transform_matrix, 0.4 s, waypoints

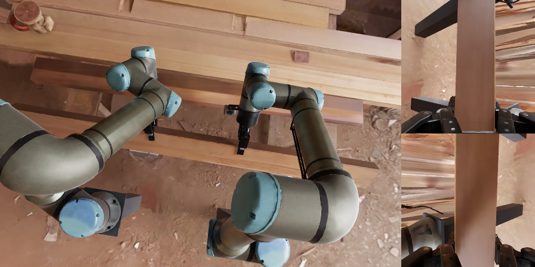R 320 -181 857, -74 -5 -67, 67 -2 -74, 47. L 315 155 842, -73 -19 -65, -67 2 74, 47. Camera 144 22 1863, 20 -4 -98, 16 -98 8
right matrix: -0.025 0.669 -0.743 0.320 0.998 -0.022 -0.053 -0.181 -0.052 -0.743 -0.667 0.857; gripper: 0.047
left matrix: 0.134 -0.669 -0.731 0.315 -0.981 0.016 -0.195 0.155 0.142 0.743 -0.654 0.842; gripper: 0.047

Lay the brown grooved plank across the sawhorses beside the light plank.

right matrix: -0.026 0.669 -0.743 0.322 0.998 -0.020 -0.053 -0.181 -0.050 -0.743 -0.667 0.853; gripper: 0.006
left matrix: 0.134 -0.669 -0.732 0.317 -0.981 0.015 -0.193 0.155 0.141 0.744 -0.654 0.837; gripper: 0.006
